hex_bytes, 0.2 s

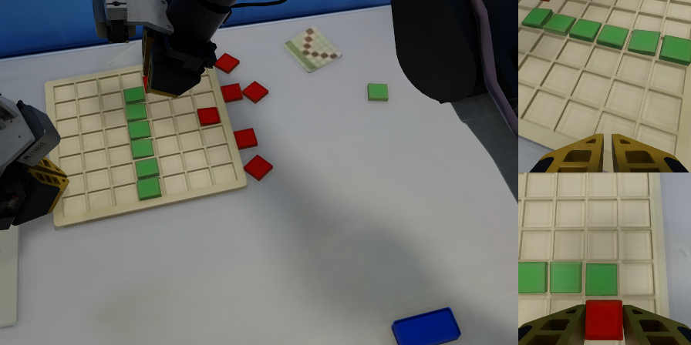R -126 515 474, -55 82 -15, -25 0 97, 23. L -220 527 333, 64 62 45, 56 3 -83, 4. Camera 546, 0 84 55, 100 0 0

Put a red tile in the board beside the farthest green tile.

7FE800805800800800D3180080080080C8007F6F53
